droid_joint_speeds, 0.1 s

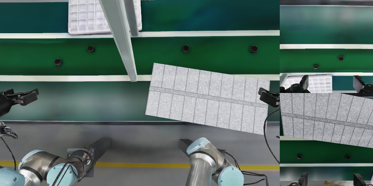R joints 44 -128 111 -95 -69 -40, 374 -445 432, 50 0 -87, 3 100 1, 88. L joints 73 -125 112 -102 -82 -15, 374 446 419, 45 1 -89, 0 100 1, 88. Camera 294 2 993, 13 3 -99, 0 -100 -3

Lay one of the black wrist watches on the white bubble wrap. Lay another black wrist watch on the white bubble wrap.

[0.77, 0.34, 0.32, -0.85, -0.35, 0.74, 0.00, 0.03, 0.35, 0.26, -0.57, -0.02, 0.02, 0.00]
